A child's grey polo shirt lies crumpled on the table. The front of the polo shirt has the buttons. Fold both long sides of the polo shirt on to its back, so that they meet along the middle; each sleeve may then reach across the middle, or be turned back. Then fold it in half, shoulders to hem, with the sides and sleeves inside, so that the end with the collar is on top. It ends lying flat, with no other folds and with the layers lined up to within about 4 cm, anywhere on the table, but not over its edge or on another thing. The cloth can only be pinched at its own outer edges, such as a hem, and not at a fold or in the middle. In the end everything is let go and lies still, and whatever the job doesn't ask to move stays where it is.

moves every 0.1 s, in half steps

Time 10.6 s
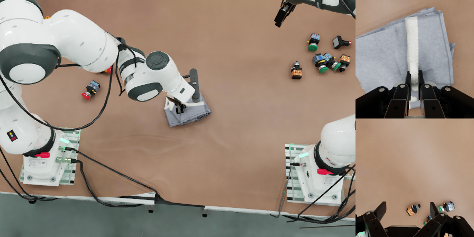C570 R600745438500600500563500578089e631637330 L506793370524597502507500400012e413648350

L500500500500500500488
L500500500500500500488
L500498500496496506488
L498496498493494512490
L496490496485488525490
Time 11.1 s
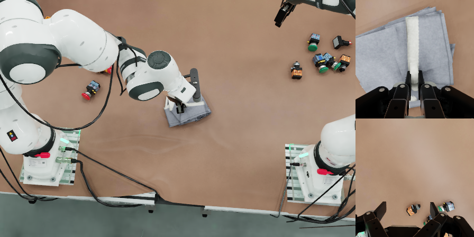C570 R600745438500600500563500578089e631637330 L506793370522597501508499400012e413648350

L496484496481482533490
L500480494478478539490
L504478492476476541490
L504482488474476541490
L505484486472476541490
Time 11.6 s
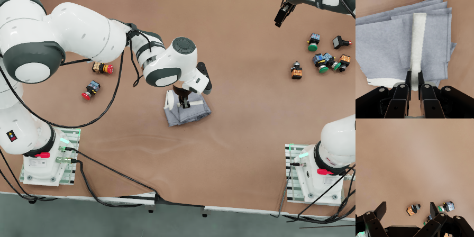C570 R600745438500600500563500578089e631637330 L504789371497600491524492403012e416650351

L507486482472474541490
L509482480470474541490
L511478474468474541490
L513472469466474539490
L513464467466474539490
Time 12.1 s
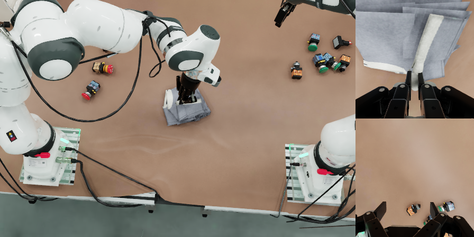C570 R600745438500600499563500578089e631637330 L503786371475594478541489409012e423657356

L513460465466474539490
L515450463467466527490
L516440461471458515490
L510428460474452507490
L500414458476448505490
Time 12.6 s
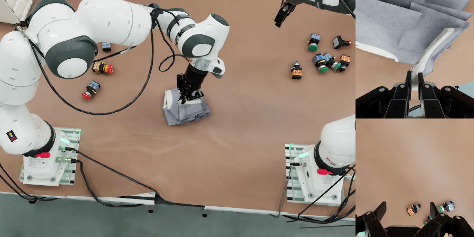C570 R600745438500600499563500578089e631637330 L504781369467585458565488425012e428664361

L492398458478448503490
L486388457480446503490
L478382453480448501490
L472380449480448501490
L470380449480448501490
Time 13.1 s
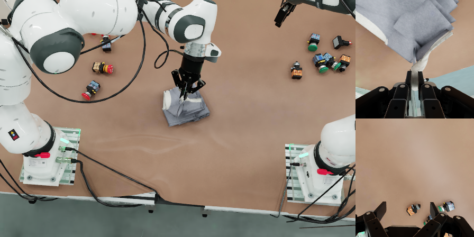C570 R600745438500600499563500578089e631637330 L505769367480581445585487450012e421658360

L470384449482446501490
L472386449482446501490
L474388449482446499490
L476390451484446499490
L476394453486446497490
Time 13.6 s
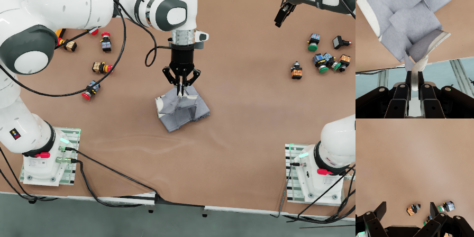C570 R600745438500600499563500578089e631637330 L502751363499576435598489486012e408647354

L478394455486446497490
L478396455488444496490
L478396455488444496490
L478396455488444496490
L478396455488444496490
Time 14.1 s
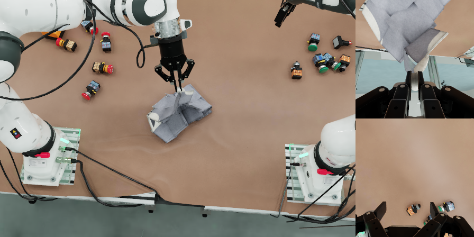C570 R600745438500600500563500578089e631636330 L501736360519574435598493520012e394639343

L478398457488444496490
L476400457488444494490
L476400457488446494490
L474402455488446494490
L474402455490446494490
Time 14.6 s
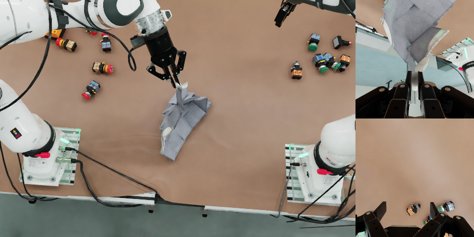C570 R600745438500600500563500578089e631636330 L499720356538571441585498553011e378636330

L474396453492444494490
L474392449496444492490
L472390445498444492490
L468392445498444490490
L466394447498444490490
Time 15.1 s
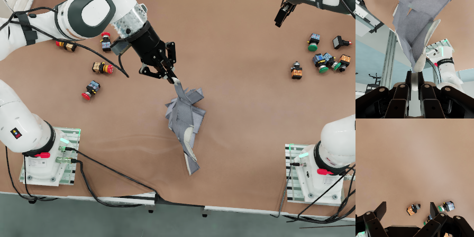C570 R600745438500600500563500578089e631636330 L497702351555571456562500579011e360639313

L464398449500444490490
L466402451500444492490
L466404453500446492490
L468408455500446492490
L466412459502446494490
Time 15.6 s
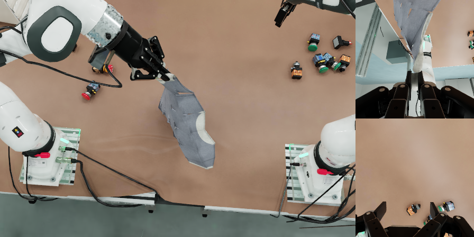C570 R600745438500600500563500578089e631636330 L493682343568569477531501595011e347650294

L466416463504446496490
L467418465504446498490
L471424471506450498490
L473434473506456500490
L475452477504466502490
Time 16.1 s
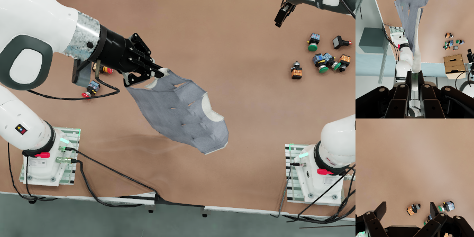C570 R600745438500600499563500578089e631636330 L489666338574567499499502600011e344662279

L479464481504472504490
L484482489504482504490
L488494491504488504490
L490502492504494506490e532536455
L490506492504494506490e534536455
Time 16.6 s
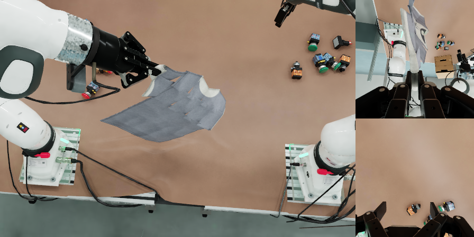C570 R600745438500600499563500578089e631636330 L488661337573567507489502599011e346666274

L490506492504496504490
L494506488
L493508484
L495508482
L495508482
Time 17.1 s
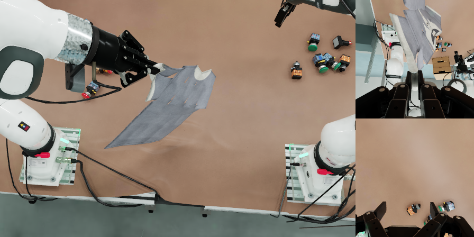C570 R600745438500600499563500578089e631636330 L487661337572569509488500599011e348668271

L497506484
L498504490
L498502496
hold
L498502502
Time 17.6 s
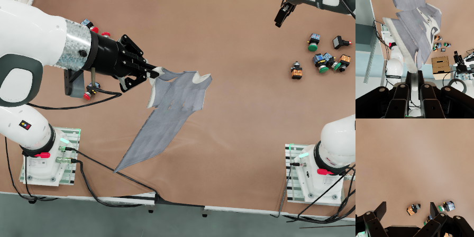C570 R600745438500600499563500578089e631636329 L487661335572568510487499599011e350671268

L500504502
L500504502
hold
hold
hold
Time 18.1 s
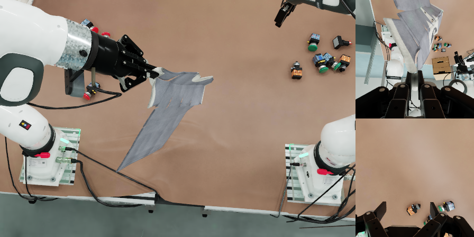C570 R600745438500600499563500578089e631636329 L487662335572569510487499599011e350671268

hold
hold
hold
hold
hold
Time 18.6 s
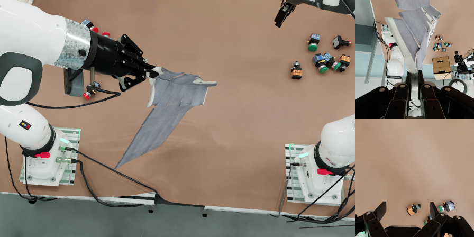C570 R600745438500600499563500578089e631636329 L487662335572568509487499599011e350671268

hold
hold
L502500502
L502500504
hold
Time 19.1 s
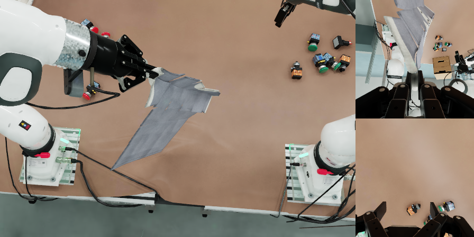C570 R600745438500600499563500578089e631636329 L487662335573568509488500599011e349671268

hold
hold
hold
hold
hold
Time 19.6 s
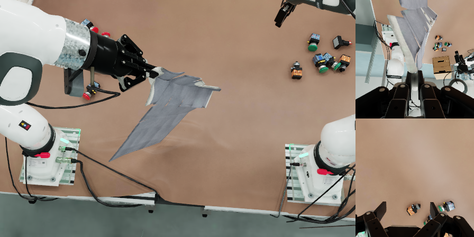C570 R600745438500600499563500578089e631636329 L487662335573568509488500599011e349671268

hold
hold
hold
hold
hold
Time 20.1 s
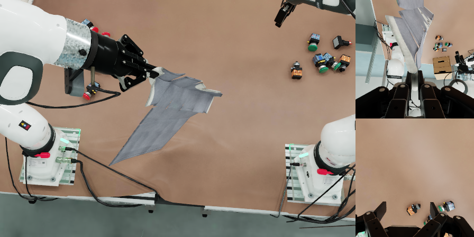C570 R600745438500600499563500578089e631636329 L487662335573568509488500599011e349670269

hold
hold
hold
hold
hold
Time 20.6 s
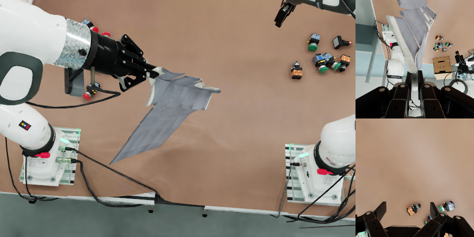C570 R600745438500600499563500578089e631636329 L487662335573568509488500599011e349670269

hold
hold
hold
hold
hold
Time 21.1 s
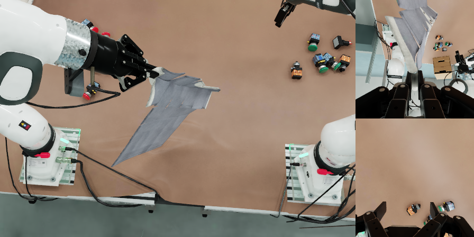C570 R600745438500600500563500578089e631636329 L487661335573568509488500599011e349670269

hold
hold
hold
hold
hold
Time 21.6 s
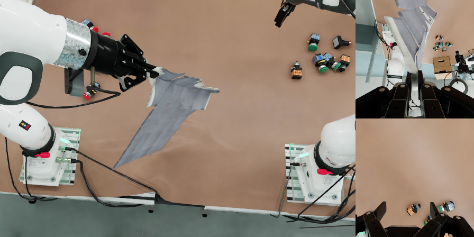C570 R600745438500600500563500578089e631636329 L487662335573568509488500599011e349670269

hold
hold
hold
hold
hold
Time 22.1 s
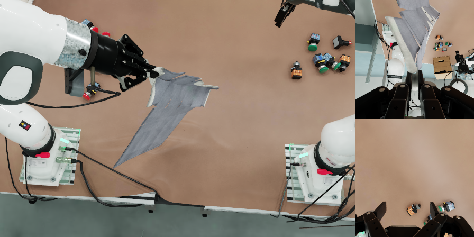C570 R600745438500600500563500578089e631636329 L487662335573568509488500599011e349670269

hold
hold
hold
hold
hold
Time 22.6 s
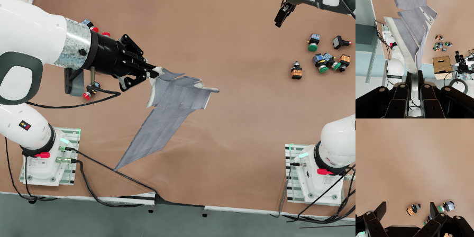C570 R600745438500600500563500578089e631636329 L487662335573568509488500599011e349670269

hold
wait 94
L516520503
L532542509
L551564516
L563576521
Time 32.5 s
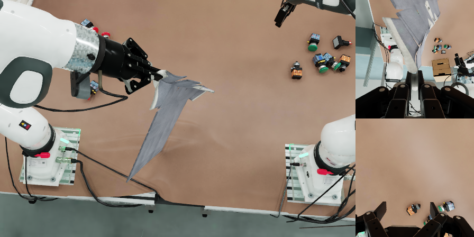C570 R600745438500600500563500578089e631636329 L490667336571570510487499599011e351670268

L563570521e534486499
L563568525496504494490e538480502
L563566531498504494490
L557558534498504494490
L560558538498506494490
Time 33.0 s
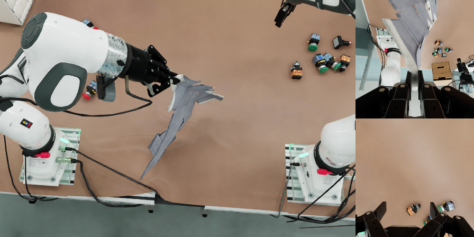C570 R600745438500600500563500578089e631636329 L500680341570571510487500599011e358666269

L562558543496508492490
L556552542496508492490
L554556550496506492490
L552556556496506494490
L546552554496506494490
